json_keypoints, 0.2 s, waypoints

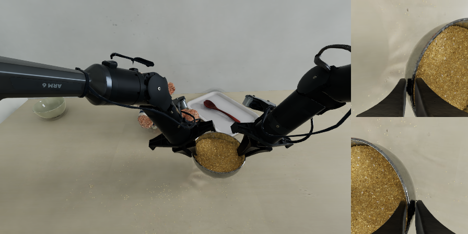R 299 -178 94, 10 41 -90, 5 -91 -41, 9. L 300 -41 99, 10 -40 -91, -4 -92 40, 8. Camera 5 -13 459, 77 2 -64, 0 -100 -4
{"right": {"points": [286.7, -227.6, 202.6, 298.6, -164.6, 100.1, 300.0, -191.3, 88.0]}, "left": {"points": [288.2, 6.5, 208.4, 299.5, -54.3, 104.6, 300.6, -28.3, 93.4]}}

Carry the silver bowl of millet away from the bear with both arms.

{"right": {"points": [287.5, -228.4, 245.6, 300.4, -168.8, 141.8, 301.5, -186.9, 133.5]}, "left": {"points": [286.9, 8.3, 252.3, 299.4, -49.4, 147.4, 300.4, -31.1, 139.3]}}
